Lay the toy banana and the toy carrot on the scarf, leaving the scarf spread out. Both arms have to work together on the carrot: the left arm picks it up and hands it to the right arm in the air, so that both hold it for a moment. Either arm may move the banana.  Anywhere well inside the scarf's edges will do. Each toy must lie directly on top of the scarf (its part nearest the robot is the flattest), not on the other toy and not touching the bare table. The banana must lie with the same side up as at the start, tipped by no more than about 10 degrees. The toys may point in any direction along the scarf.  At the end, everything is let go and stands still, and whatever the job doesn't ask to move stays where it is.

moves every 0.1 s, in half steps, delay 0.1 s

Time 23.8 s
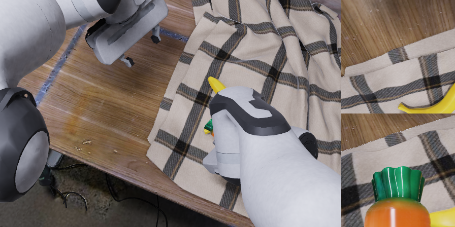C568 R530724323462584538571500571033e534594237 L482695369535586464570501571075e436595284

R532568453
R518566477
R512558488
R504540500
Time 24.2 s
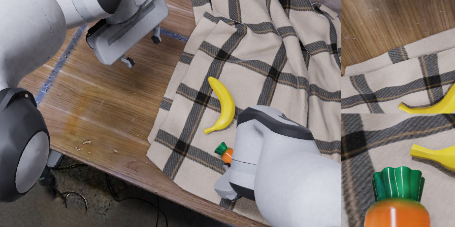C568 R536737313461584538571500571033e537597242 L482695368535586464571501571075e436595284

R503530501
R502514504
R502504504
R502500504
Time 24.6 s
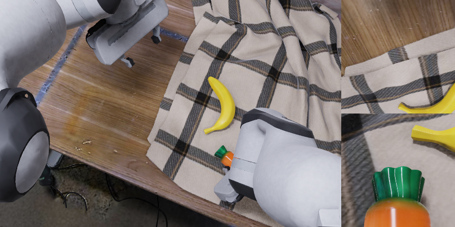C568 R536742313462584538571500571033e537601246 L482695368535586464570500571075e436595284

hold
hold
R501500502500502500540
R501500502500502500540
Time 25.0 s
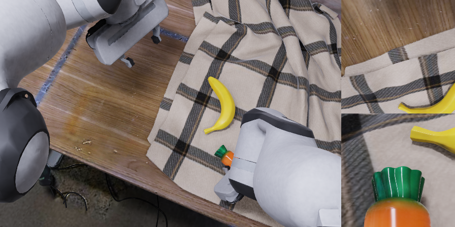C568 R536742313462584539571500571038e537600246 L482695368535587464570500571075e436595284

R508478494500500500534
R517456484500500500513
R533416466
R542396453
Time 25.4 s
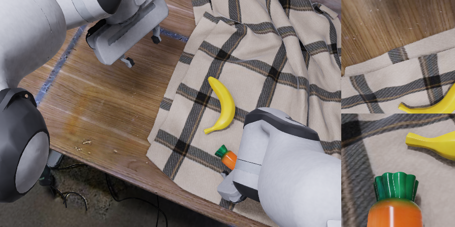C568 R539736312462584539571499570076e538597240 L482695368535587464570500571075e436595284

R543402450
R539418454
R526450469
R518464481
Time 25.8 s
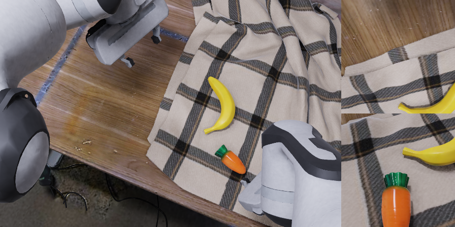C568 R547718303462584539571499570076e539586221 L482695368535586464570500571075e436595284

R507486490
R502496495
hold
hold
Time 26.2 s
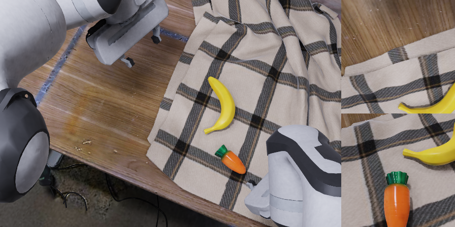C568 R549715301462584539571500570076e539584215 L482695368535586464570500571075e436595284

hold
hold
hold
hold
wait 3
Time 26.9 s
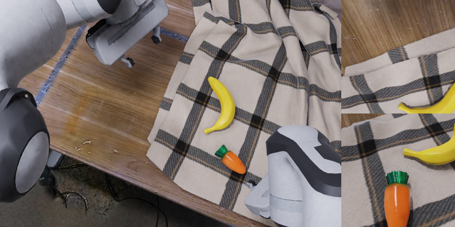C568 R549715301462584539571500570076e539584215 L482695368535586464570500571075e436595284

hold
hold
hold
hold
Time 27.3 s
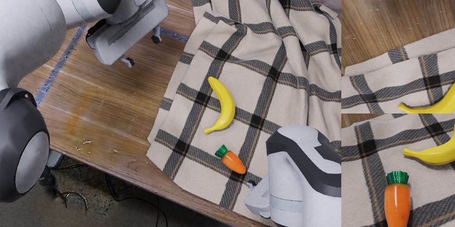C568 R549715301462584539571500570076e539584215 L482695368535586464570500571075e436595284

done
